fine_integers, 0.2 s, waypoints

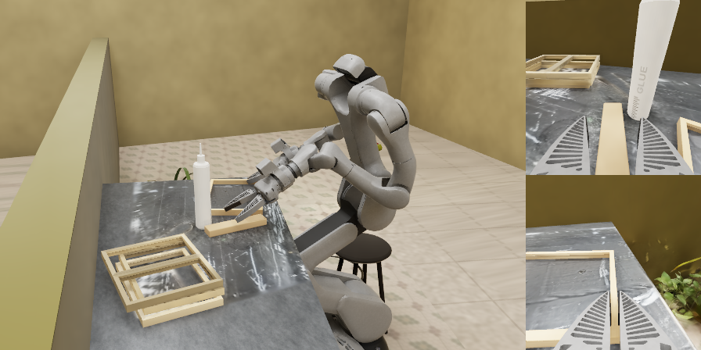R 281 -291 20, 80 -32 -50, -37 -93 0, 13. L 468 90 60, 88 11 -45, 12 -99 0, 86. Camera 914 1629 780, -32 -88 -34, -94 34 0
28070,-29123,1953,25237,-4924,14536,1267,46769,8979,5971,-26213,-1619,-16070,8624

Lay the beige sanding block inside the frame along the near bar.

28071,-29131,1960,25257,-4887,14517,0,46788,9147,3704,-26200,-1657,-16049,6981
